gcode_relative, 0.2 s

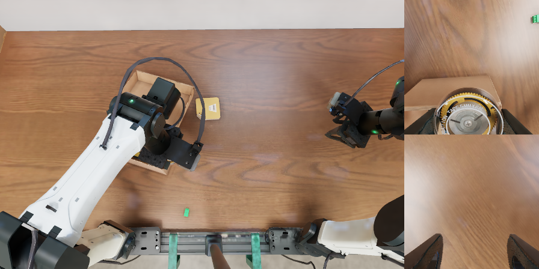R 298 -331 145, 22 35 -91, 82 -57 -2, 49. L 220 120 158, -8 -15 -99, -92 38 1, 47. Camera 65 33 785, 32 0 -95, 0 -100 0

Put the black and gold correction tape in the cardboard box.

T1 G91 G1 X0.0 Y0.0 Z0.0 A0.0 B0.0 C0.0 S49.3
T2 G91 G1 X28.1 Y44.9 Z-3.4 A0.2 B0.1 C2.3 S1.8
